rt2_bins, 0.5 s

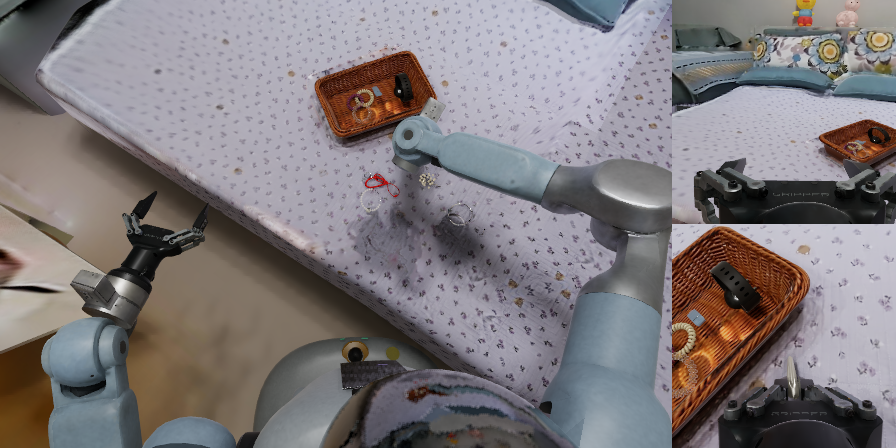R 669 -175 29, 53 -14 -83, -49 -86 -16, 12. L 419 318 264, 92 -29 -26, -29 -96 3, 104. Camera 123 46 926, 33 -2 -94, -5 -100 0

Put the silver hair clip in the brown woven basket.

0 129 128 153 128 127 128 255 128 128 128 128 128 128 0
